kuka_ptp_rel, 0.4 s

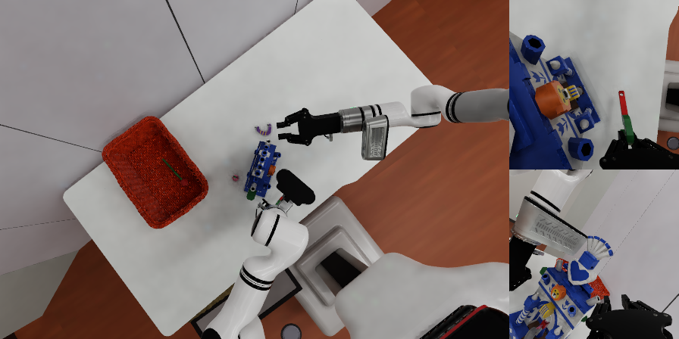R joints 62 82 -28 62 -94 -71 -20, 460 -66 221, 52 84 -15, 72 -33 61, 23. L joints -54 -105 -61 -82 -55 96 -162, 311 70 72, 1 -7 -100, -98 -18 0, 10. Camera 381 80 825, 8 -6 -100, -61 -79 0

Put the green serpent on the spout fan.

R: GRIP(23.7)
L: PTP_REL {A1 -2.60, A2 6.24, A3 -8.16, A4 -8.42, A5 -6.56, A6 8.14, A7 -5.02}
L: GRIP(0.0)
